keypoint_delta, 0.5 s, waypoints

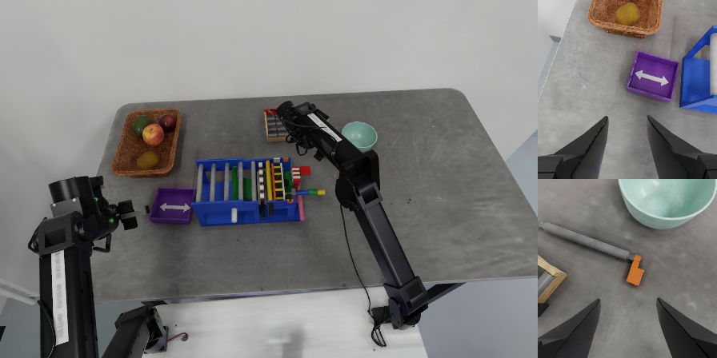R 150 802 674, 42 84 35, 65 -1 -76, 55. L -355 639 338, -12 81 57, 97 -2 24, 35. Camera 865, -1 82 57, 100 1 0

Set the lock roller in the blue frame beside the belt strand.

R503501500502500503507497495 L499500500497500498506500500
